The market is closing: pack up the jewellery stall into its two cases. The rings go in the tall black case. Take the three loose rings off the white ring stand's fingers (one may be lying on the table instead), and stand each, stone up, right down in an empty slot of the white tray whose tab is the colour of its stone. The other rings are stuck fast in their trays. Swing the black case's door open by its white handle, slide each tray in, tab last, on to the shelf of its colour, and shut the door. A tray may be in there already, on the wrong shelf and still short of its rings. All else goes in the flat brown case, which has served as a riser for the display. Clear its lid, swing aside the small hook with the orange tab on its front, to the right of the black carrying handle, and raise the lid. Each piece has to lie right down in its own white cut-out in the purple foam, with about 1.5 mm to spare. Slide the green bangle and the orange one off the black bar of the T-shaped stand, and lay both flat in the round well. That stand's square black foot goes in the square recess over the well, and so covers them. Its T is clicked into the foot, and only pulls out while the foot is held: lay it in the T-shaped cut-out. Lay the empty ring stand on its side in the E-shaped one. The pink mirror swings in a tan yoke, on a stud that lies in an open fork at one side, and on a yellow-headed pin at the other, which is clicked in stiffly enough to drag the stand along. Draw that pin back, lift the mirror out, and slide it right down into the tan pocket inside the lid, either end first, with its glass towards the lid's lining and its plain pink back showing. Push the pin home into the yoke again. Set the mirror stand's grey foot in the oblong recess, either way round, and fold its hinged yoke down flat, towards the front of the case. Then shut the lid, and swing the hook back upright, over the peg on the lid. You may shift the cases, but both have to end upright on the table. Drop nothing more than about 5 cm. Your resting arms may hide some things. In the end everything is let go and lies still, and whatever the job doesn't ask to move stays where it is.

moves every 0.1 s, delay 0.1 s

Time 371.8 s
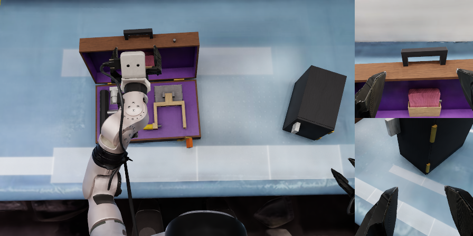C575 R606713283458546578588500547049e592674223 L480681349494529596600500506083e462687270

L502498510503500500500
L502498510504500500500
L503497510504500500500
L502497510504499501500
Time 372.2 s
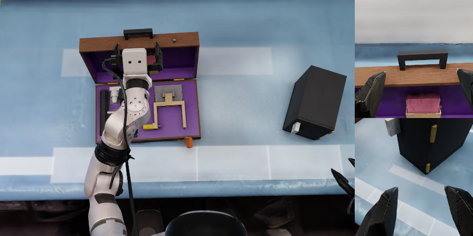C575 R606713283458546578588500547049e592674223 L481682351495527596600500505083e463687271

L502497509
L502496506
L501495503
L501494502
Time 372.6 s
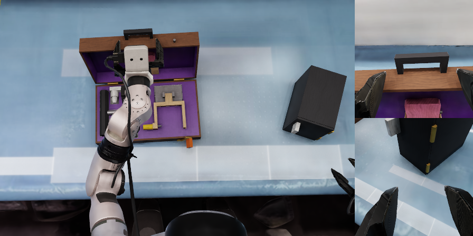C575 R606713283458546578588500547049e592674223 L481683353494525597600500506083e464686271

L501494502
L501494502
L501494502
L501495501
L500497500
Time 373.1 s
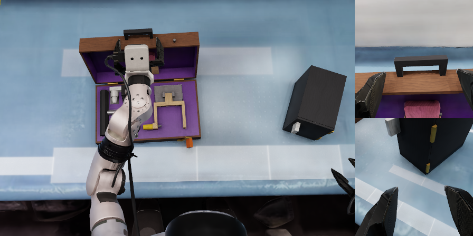C575 R606713283458546578588500547049e592674223 L481681354494524597600501506083e464686272

L500498500
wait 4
L500501506
L500502511
L499504510
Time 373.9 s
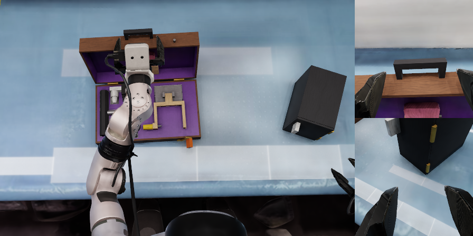C575 R606713283458546578588500547049e592674223 L482681355494524597600500506083e464686272

L498506509
L499505508
L500504509
L500503507
